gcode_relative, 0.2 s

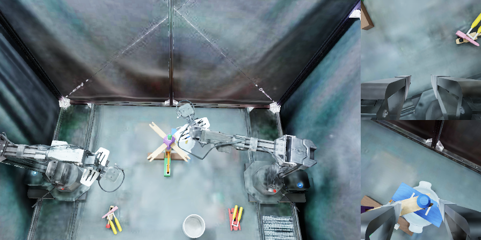R 193 -72 227, 50 27 -82, 49 -87 1, 46. L -1 272 192, 0 -14 -99, -92 39 -5, 29. Camera -253 -18 1228, 43 -3 -90, 1 -100 3

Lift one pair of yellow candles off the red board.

T1 G91 G1 X-13.4 Y-8.6 Z18.8 A0.2 B1.1 C-1.4 S46.9
T2 G91 G1 X0.0 Y0.0 Z0.0 A0.0 B0.0 C0.0 S29.2
